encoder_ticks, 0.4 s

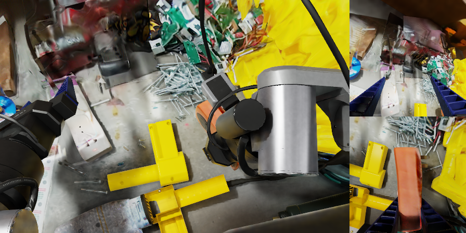R joints -51 -44 51 -125 -50 97 -31, 316 -98 96, 25 10 -96, 32 -95 -1, 34. L joints -3 7 7 -138 22 76 64, 435 185 194, 83 -23 -51, 8 -85 51, 88. Camera 144 41 843, 31 -7 -95, -22 -98 0
1469,1552,2625,628,1478,3148,1698,34,2010,2125,2128,474,2300,2911,2774,88

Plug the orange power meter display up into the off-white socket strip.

1519,1595,2630,530,1700,3097,1954,0,1729,2113,2213,578,2333,3275,2319,88
